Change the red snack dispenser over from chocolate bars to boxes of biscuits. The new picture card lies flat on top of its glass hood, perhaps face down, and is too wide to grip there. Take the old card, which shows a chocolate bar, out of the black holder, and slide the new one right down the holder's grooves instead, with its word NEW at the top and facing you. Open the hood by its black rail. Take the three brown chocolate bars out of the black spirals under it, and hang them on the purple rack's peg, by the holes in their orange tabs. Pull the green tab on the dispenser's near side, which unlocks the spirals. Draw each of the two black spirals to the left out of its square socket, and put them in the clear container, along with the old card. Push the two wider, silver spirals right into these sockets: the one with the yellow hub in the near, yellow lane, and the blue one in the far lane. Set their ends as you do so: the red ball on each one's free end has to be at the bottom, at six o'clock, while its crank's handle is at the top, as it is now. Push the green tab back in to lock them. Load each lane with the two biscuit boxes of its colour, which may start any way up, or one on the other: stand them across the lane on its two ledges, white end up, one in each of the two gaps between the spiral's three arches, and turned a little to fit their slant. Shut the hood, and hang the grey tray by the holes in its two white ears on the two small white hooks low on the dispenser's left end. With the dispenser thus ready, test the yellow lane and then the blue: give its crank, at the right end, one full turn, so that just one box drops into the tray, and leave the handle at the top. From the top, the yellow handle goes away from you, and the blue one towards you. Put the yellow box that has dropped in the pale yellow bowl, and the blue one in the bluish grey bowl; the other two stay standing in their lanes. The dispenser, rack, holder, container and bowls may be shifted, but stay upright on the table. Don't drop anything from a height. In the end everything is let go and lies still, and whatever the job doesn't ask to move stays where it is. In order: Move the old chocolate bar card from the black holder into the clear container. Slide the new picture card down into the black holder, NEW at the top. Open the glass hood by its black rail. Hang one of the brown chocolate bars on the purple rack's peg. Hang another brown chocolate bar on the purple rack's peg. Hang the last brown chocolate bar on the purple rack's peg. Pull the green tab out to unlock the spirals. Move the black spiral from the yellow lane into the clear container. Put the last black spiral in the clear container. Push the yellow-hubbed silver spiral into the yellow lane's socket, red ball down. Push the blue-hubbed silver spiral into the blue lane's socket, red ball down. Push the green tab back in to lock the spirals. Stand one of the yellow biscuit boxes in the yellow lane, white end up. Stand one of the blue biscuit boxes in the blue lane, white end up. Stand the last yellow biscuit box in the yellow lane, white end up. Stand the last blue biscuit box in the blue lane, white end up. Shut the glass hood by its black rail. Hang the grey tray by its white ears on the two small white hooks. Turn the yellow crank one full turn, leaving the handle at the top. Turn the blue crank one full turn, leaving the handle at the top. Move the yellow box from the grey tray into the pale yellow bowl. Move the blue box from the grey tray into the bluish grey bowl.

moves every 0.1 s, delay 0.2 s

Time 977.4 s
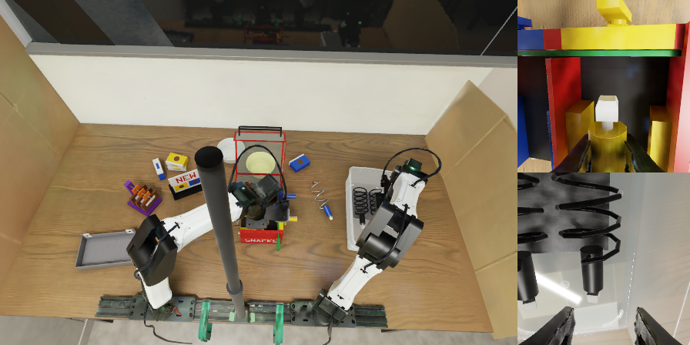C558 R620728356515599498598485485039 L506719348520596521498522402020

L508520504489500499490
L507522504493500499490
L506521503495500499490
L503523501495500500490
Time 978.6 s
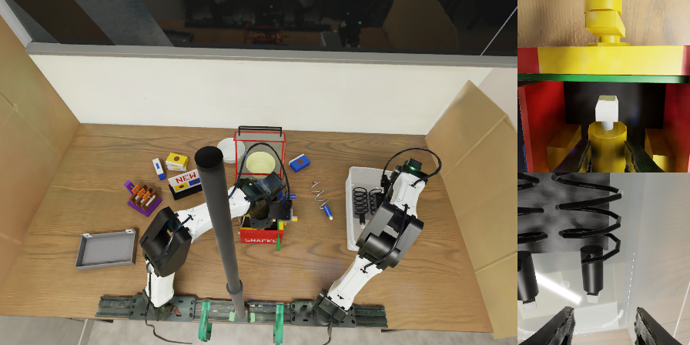C558 R620728356515599498598485485039 L510726349521597512498513401020

L505510501497500500490
L505509501497500500490
L505509501497500500490
L505509501497500500490
L505507501
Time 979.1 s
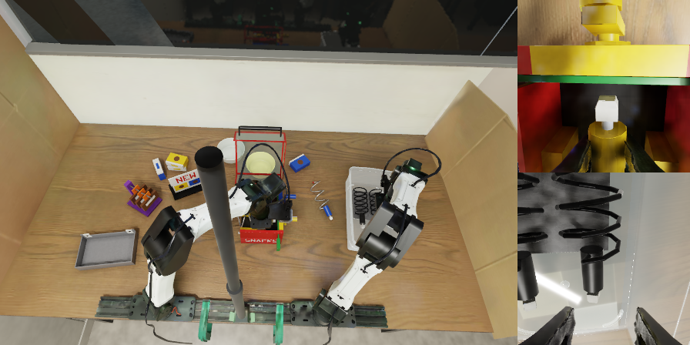C558 R620728356515599498598485485039 L510727349520597511499512401020

L504503501
L503499501
L502498501
L502499501
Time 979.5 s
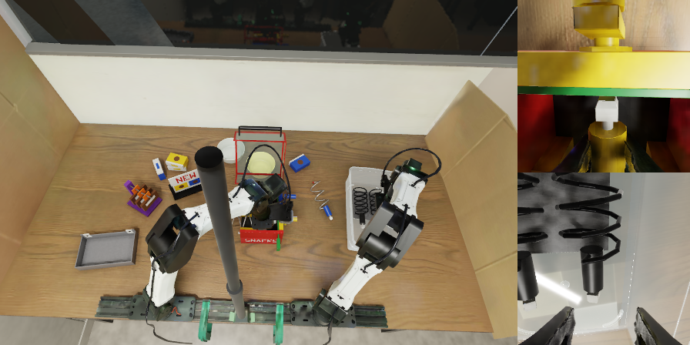C558 R620728356515599498598485485039 L510730349520598509499510400020

L502499501
hold
hold
L498501501
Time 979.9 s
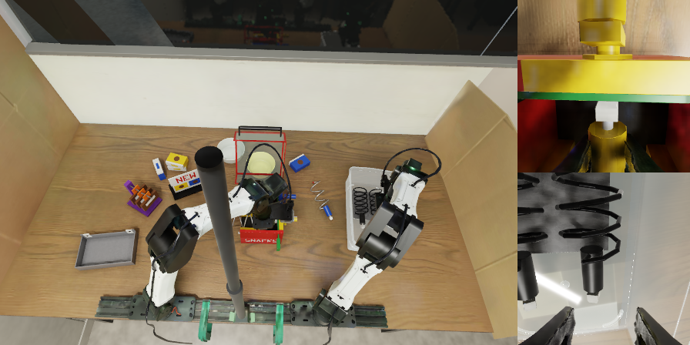C558 R620728356515599498598485485039 L511729349521597509499509400020

L498501501
hold
L501501500
L502501500
L503502501
L505502501
L508502500
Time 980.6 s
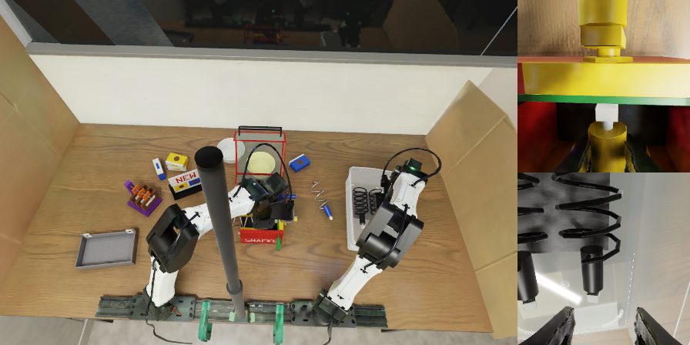C558 R620728356515599498598485485039 L512729349521597509499509400020

L511502500
L512502499
L513502499
L515501499
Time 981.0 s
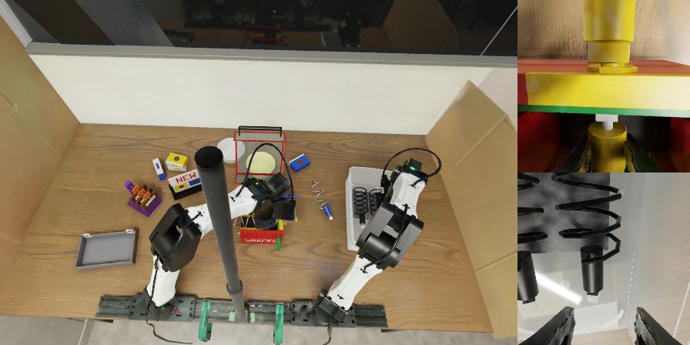C558 R620728356515599498598485485039 L513729350519598509499509400020

L517501499
L515500500
L512500500
L509500500
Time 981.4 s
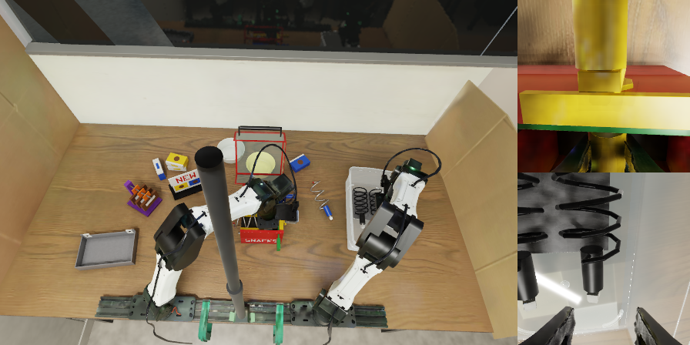C558 R620728356515599498598485485039 L515730349518598509498510401020

L508500500
L508500500
L507500500
L507500499
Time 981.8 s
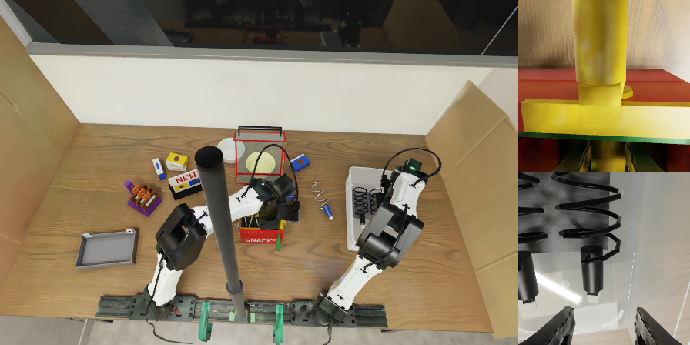C558 R620728356515599498598485485039 L516730350518598509498510400020

L507500499
L506500499
L506500499
L506500499
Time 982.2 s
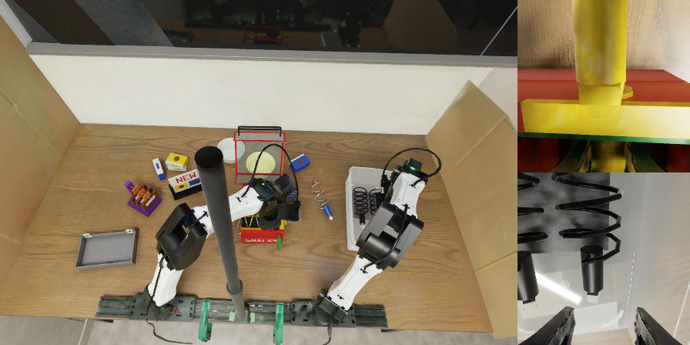C558 R620728356515599498598485485039 L516730350518598510499510400020

L505500499
L505500499
L505500499
L505500499
L505500498
L505500498
L505500498
L505500499
L505500498500501499521
L505500498500501499521
L503500498500501499516
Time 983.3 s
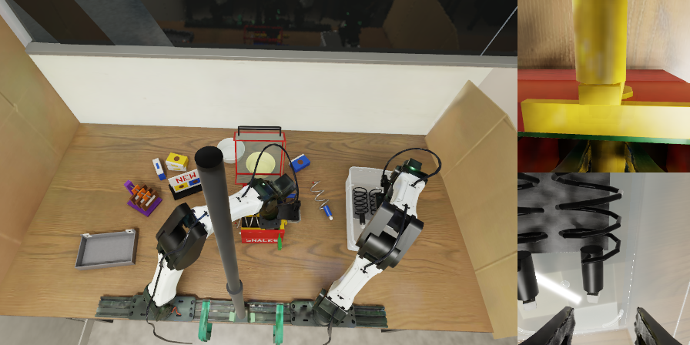C558 R620728356515599498598485485039 L517730350519598510500510401024

L498500495
L498500495
L498500495
R494496501501498499500 L498500495
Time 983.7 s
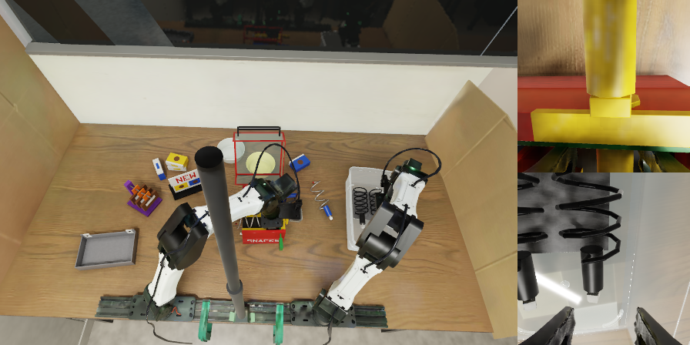C558 R620728356515599498598485485039 L518730351520597511500511401039

R487491503502496498500 L498500495
R472481504504492497500 L496492495
R463473507506489496500 L494483495
R453467509508486495500 L492472497
R448465509509484494500 L489461502503499499500
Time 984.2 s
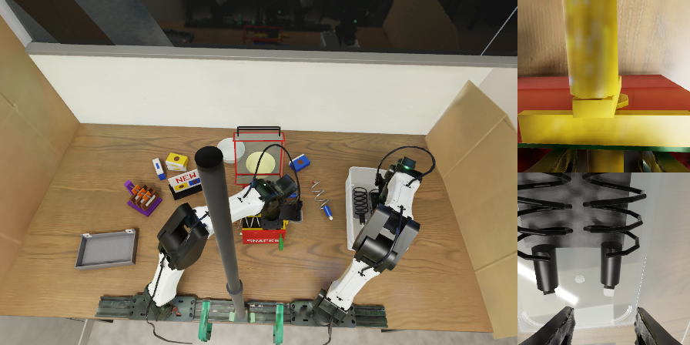C558 R610721358517598504598483494039 L518729348520598507498507400039

R450475508508485495500 L488455503504499499500
R455485507508486495500 L486450505505498498500
R461503506506488495495 L482457512506496497500
R463514505505489495495 L477466518507493497500
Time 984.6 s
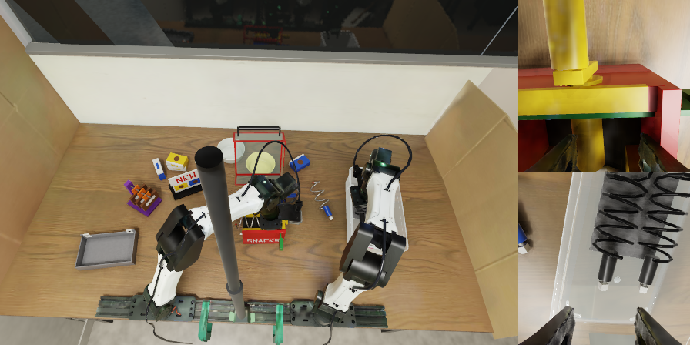C558 R593712362520596517597478510039 L516722345518598504498504400040

R466528504504491495500 L462474526506489499507
R469536503504492495500 L447479534505484500507
R473543501503494495500 L429482539504479500510
R477546499502495496500 L419485538503477500507
